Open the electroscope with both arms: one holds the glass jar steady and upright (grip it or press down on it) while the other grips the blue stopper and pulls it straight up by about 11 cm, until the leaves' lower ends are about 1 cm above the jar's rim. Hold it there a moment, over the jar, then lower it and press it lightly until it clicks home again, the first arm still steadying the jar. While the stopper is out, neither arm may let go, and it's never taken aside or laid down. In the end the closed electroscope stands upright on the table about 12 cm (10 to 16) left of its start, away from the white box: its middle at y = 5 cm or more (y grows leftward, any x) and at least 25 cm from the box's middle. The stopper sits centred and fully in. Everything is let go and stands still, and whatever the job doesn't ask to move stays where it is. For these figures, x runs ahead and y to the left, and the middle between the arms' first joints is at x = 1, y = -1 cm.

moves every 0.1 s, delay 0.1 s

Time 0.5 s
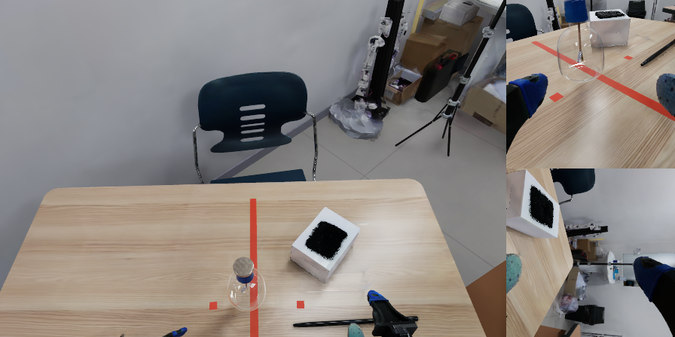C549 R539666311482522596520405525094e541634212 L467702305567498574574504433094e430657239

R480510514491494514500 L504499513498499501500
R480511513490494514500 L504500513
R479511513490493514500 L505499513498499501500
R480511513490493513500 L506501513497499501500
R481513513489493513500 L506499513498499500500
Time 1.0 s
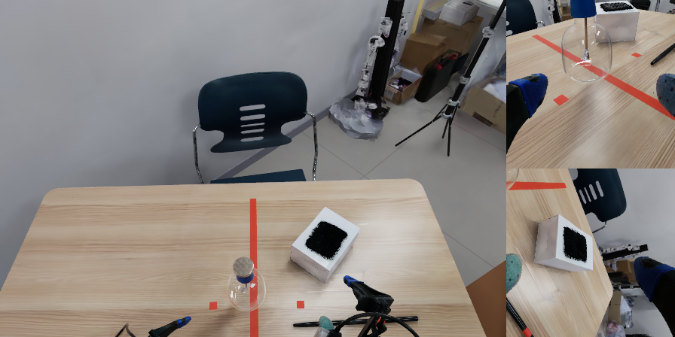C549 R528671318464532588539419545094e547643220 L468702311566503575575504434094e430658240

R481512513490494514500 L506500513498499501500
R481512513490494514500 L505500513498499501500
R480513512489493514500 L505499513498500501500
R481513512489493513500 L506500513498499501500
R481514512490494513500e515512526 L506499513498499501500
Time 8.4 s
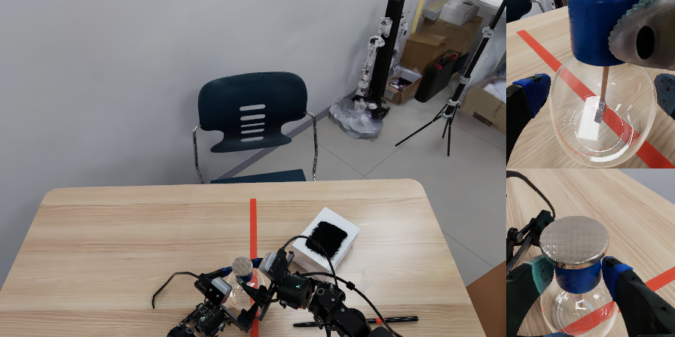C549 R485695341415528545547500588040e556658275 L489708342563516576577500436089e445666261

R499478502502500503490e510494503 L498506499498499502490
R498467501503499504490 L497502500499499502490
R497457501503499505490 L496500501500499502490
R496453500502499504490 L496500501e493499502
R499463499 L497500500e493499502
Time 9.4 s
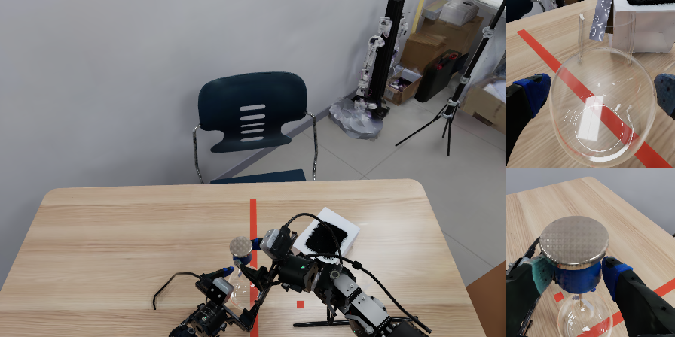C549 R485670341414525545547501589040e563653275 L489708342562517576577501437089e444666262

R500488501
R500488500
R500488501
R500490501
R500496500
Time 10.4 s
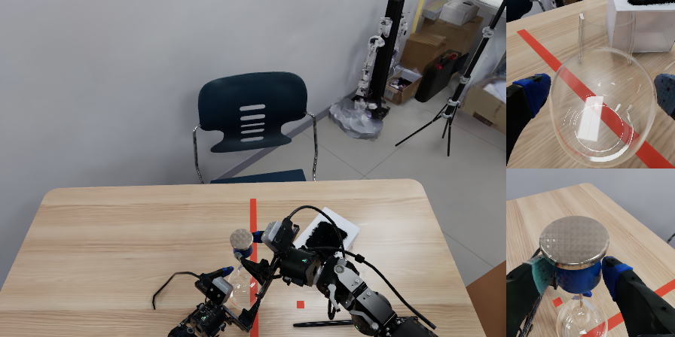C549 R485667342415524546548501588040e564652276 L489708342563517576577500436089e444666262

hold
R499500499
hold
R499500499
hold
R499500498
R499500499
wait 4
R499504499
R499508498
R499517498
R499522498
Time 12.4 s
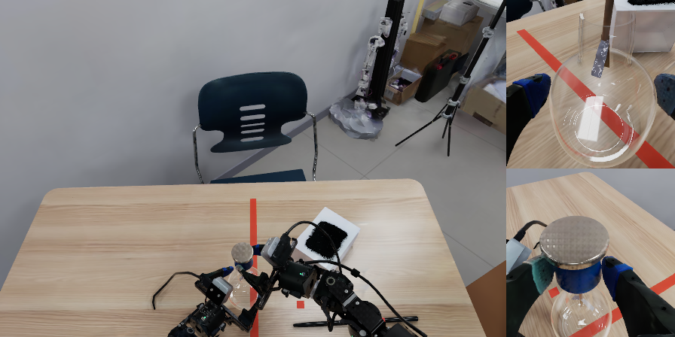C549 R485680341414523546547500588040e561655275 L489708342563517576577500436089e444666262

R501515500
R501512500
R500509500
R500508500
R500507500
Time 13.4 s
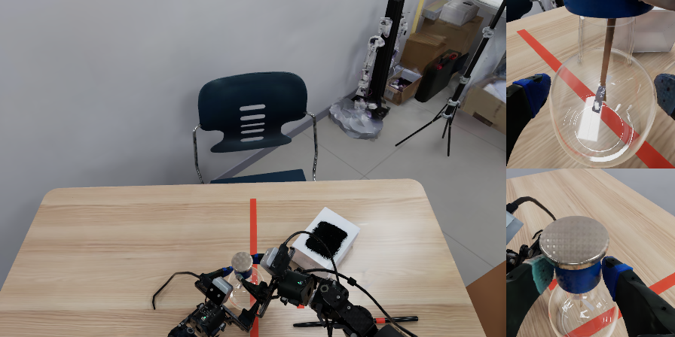C549 R484688340414524544546501589040e558656275 L489708342563517576577500436089e444666262

R502500502
R502500502
R502500502
R502500502
R502499501
R501499501
R502500501
R502500502
R502500501
hold
hold
R502500501
R502500501
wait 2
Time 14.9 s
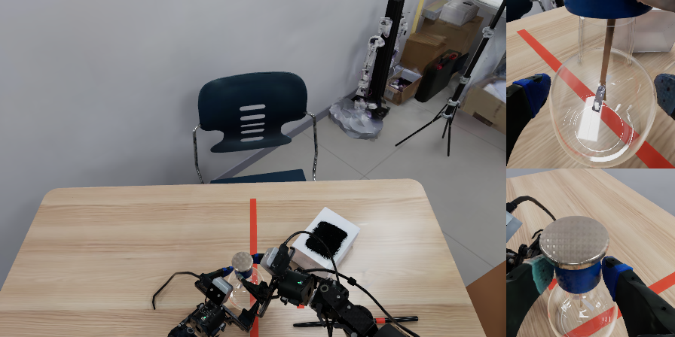C549 R485688341414524545547500588040e559656276 L489708342563517576577500436089e444666262

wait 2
R501502500
R501503500
R501507500
R500510500
R500513500
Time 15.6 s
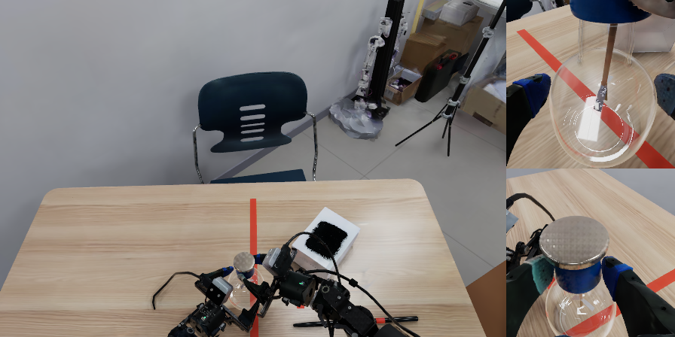C549 R486690341414523546548501588040e558656276 L489708342563517576577500436089e444666262

R499515499
R502517498499499497490
R505518497498500494490
R507520496497500493490
R508525494496499492490
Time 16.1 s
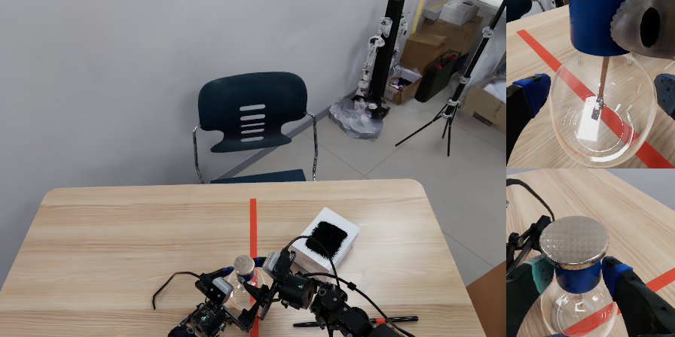C549 R485693341414523546547501588040e557657277 L489708342563517576577501436089e444666262

R508525494496499492490
R509525494496500491490
R505513497498500495490
R502505499500500498490
R500501500500500500490
R499497501501501501490
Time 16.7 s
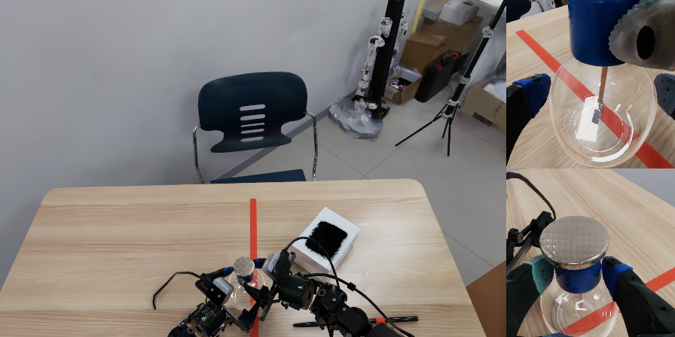C549 R485695341414524545546500589040e556657277 L489708342563517576577501436089e444666262

R499498500
hold
Re502498503
Re502498503
hold
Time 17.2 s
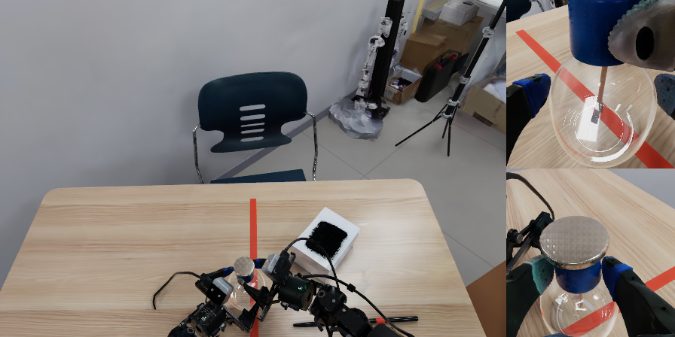C549 R485695341414524546547500588040e557656277 L489708342563517576577501436089e444666262

hold
hold
R500499499
R500496499
R500494500
R499492501
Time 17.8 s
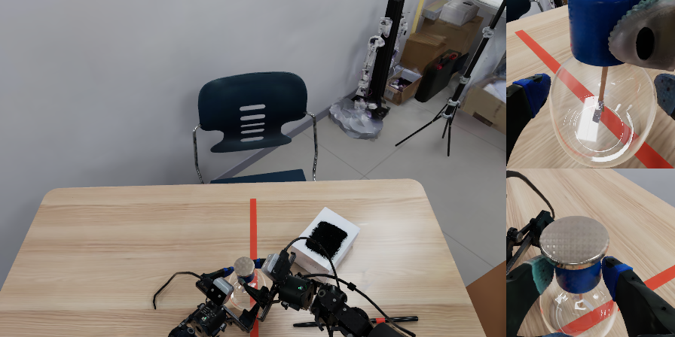C549 R486694341415526546547499588040e557656277 L489707342563517576577501436089e444666262

R500500500500500500490
hold
hold
R499498500
R499498500
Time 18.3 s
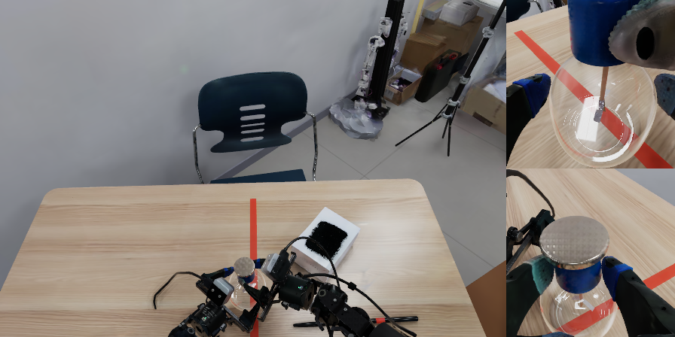C549 R486694341415526546547499588040e558655277 L489707342563517575576501435089e444666262

R499498500500500500531
R500498500500500500531
R507496496500500500525 L499500500
R514495493500500500506 L501499498
R522490489 L500494499
R525485486 L498490499500501499490
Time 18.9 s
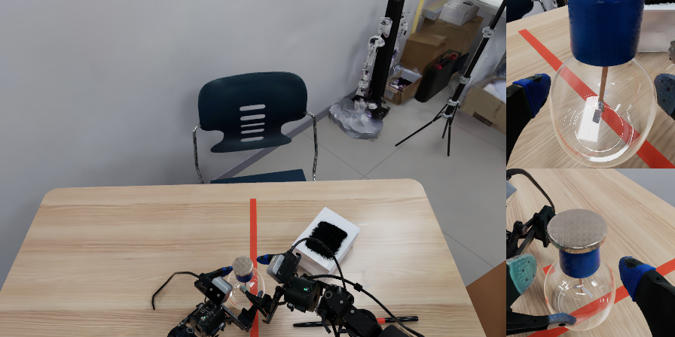C549 R491692338415526545547499588069e563653275 L488707343562518576577501437089e443666261

R527482485 L491487499500499499490
R526481484 L485485499501497499490
R523480485 L475488500502495498490
R521481487 L468493499501494498490
R514486491 L476495499501496499490
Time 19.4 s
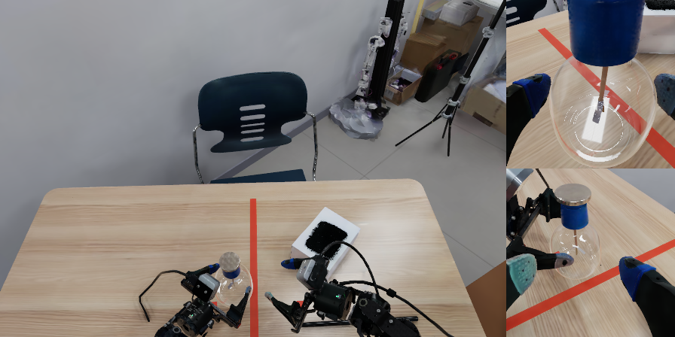C549 R504683331415526546547499588069e574644268 L477704343555519581582500443089e439665257

R510490494 L476495499502497499490
R507491494 L473495500502496498490
R507493496 L472496501502495499490
R503496498 L477500500501496500490
L482501500501497499490
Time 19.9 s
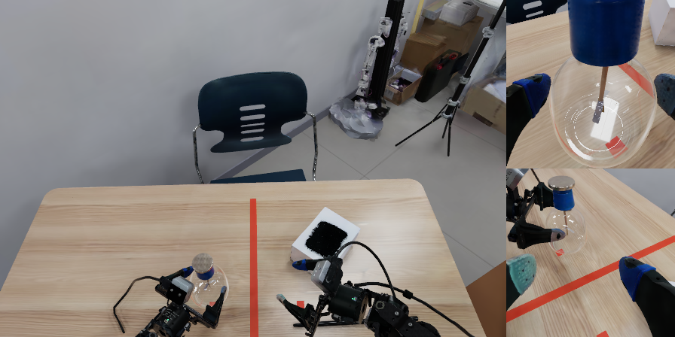C549 R508680329415526546547499588069e578639266 L464704343549519585587501450089e435663254

L485501500502497499490
L491500500
L495501500501500498490
L496502501501500498490
L497500503
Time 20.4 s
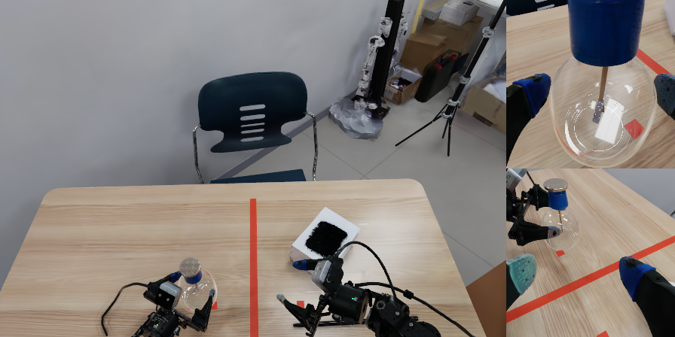C549 R508679329415526546547499588069e578639266 L458708342545520587589500454089e434663255

L500500503
L503501501
L504500501
L505500500
L506499499501501500514
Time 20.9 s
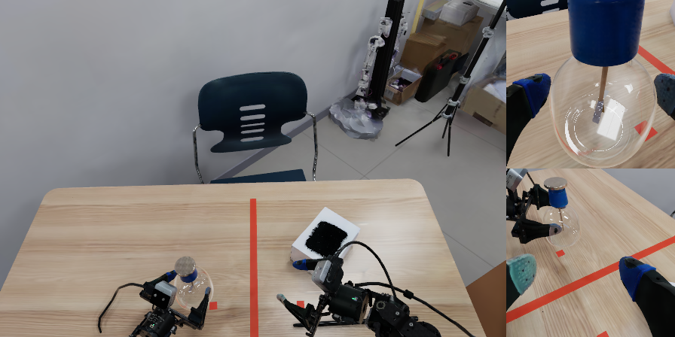C549 R508679329415526546547499588069e578639266 L455708343544518588589500455089e434663256

L506499499501501500506
L506496499
L506493499
L506494498
Re502497503 L504499497
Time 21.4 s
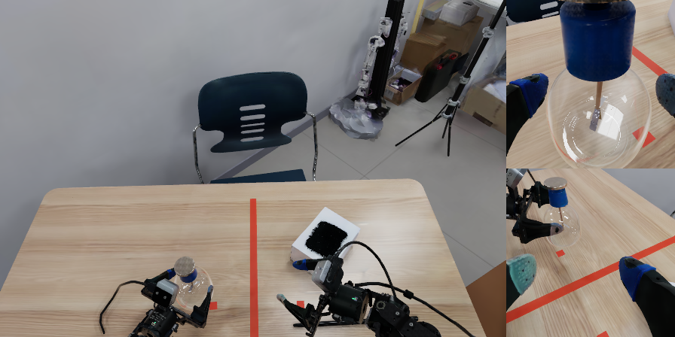C549 R508679329415526546547499588069e578639266 L457706343545516588589501454093e434663256

Re502497503 L503501497
L503501498
L503500498
L503500498
L503500498
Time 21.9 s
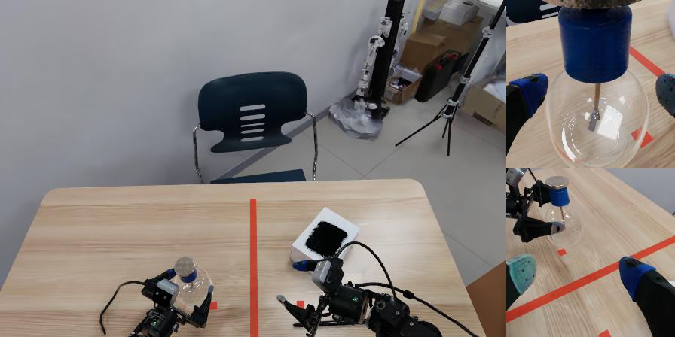C549 R508679329415526545546499589069e578638266 L457706343545517588589501455093e434663254

L503501498
L502501498
L503500498
L503499498
L503500498
L503500498
L503500498
L503500498
L503500498
L503500498
L503500498
L502500499
L502500499
hold
L497496492
L493491485
L487490475
L485490470
L487494474
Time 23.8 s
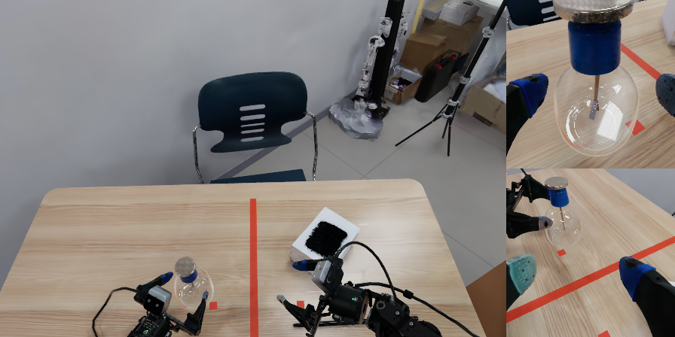C549 R508679329415526545546499589069e578638266 L453701335545516588589501454093e431660248

L489493478
L491491481
L492492483
L494494486
L495494489
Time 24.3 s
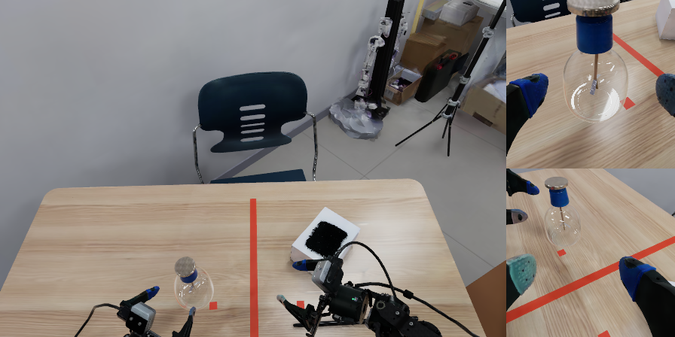C549 R508679329415526545546499589069e578638266 L449698327545517588589501454093e426655239

L497496493
L497492492
L496486491
L497491493
L499499496
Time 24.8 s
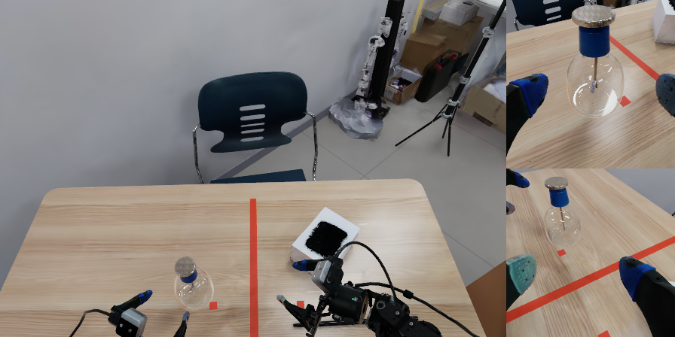C549 R508679329415526545546499589069e578638266 L447693323545516588589501454093e425652236

hold
hold
hold
hold
hold
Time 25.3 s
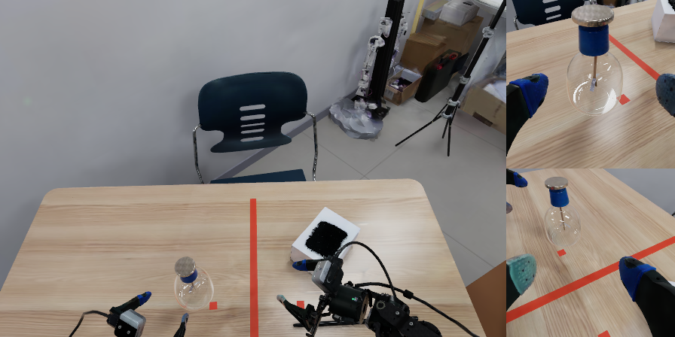C549 R508679329415526545546499589069e578638266 L447693323545516588589501454093e424651235

hold
hold
hold
hold
hold
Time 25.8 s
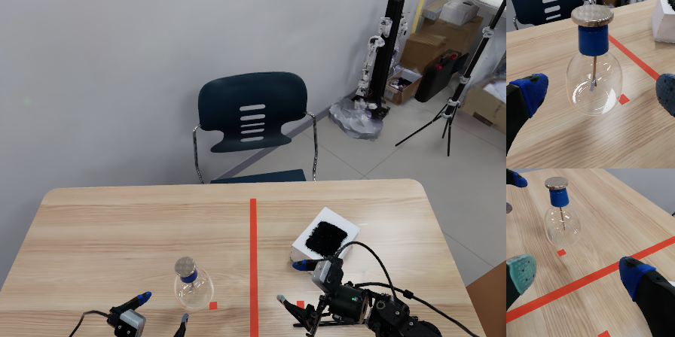C549 R508679329415526545546499589069e578638266 L447693323545516588589501454093e424651235

hold
hold
hold
hold
hold
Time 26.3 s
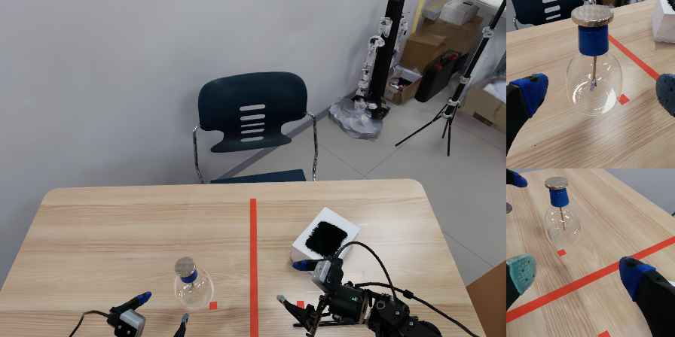C549 R508679329415526545546499589069e578638266 L447693323545516588589501454093e424651235

done
